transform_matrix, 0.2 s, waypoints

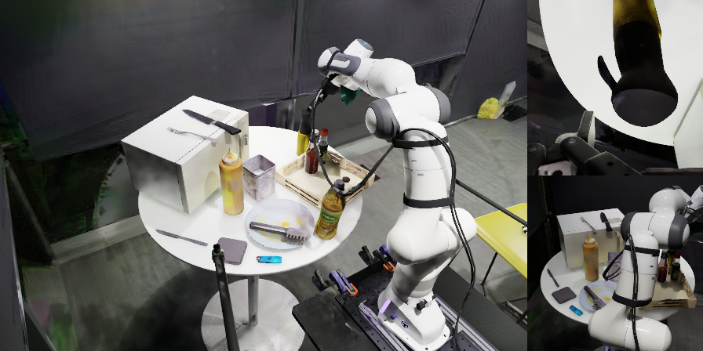R 759 -168 249, 43 26 -87, -51 86 0, 89. Camera -372 732 1031, 67 -39 -63, -50 -86 0
matrix: -0.745 -0.512 0.428 0.759 -0.441 0.859 0.259 -0.168 -0.501 0.005 -0.866 0.249; gripper: 0.089

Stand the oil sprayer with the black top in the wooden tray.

matrix: -0.744 -0.512 0.429 0.758 -0.441 0.859 0.260 -0.166 -0.502 0.004 -0.865 0.250
